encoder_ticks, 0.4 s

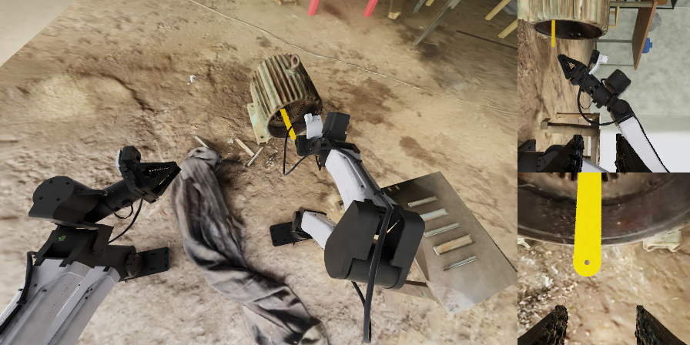R joints -22 65 37 -20 -14 -19, 302 -342 118, 68 -2 -73, 2 -100 5, 45. L joints -14 31 15 16 51 -90, 185 80 247, 41 -91 0, 1 0 100, 23. Camera -43 -46 651, 41 -18 -90, -20 -97 10
1802,2787,2463,1816,1890,1831,45,1888,2398,2213,2231,2627,1022,23

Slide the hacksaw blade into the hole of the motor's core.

1792,2779,2442,1773,1863,1818,46,1888,2398,2213,2231,2627,1022,23
